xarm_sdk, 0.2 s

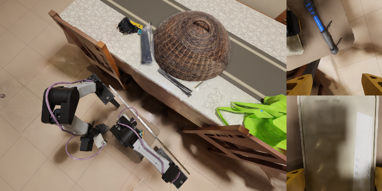R -33 53 -293, 1 29 -96, 100 -6 -1, 77. L -190 117 -110, -1 -7 -100, -98 18 0, 59. Camera 35 -62 809, 17 18 -97, 74 -68 0
right.set_servo_cartesian([-32.6, 53.3, -292.7, -179.4, -16.9, 86.5])
right.set_gripper_position(696)
left.set_servo_cartesian([-190.1, 116.5, -109.7, -179.9, -4.2, -100.7])
left.set_gripper_position(535)

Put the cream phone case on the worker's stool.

right.set_servo_cartesian([-32.5, 53.3, -292.7, -179.5, -16.9, 86.6])
right.set_gripper_position(625)
left.set_servo_cartesian([-190.2, 116.4, -109.7, -180.1, -4.2, -100.6])
left.set_gripper_position(539)
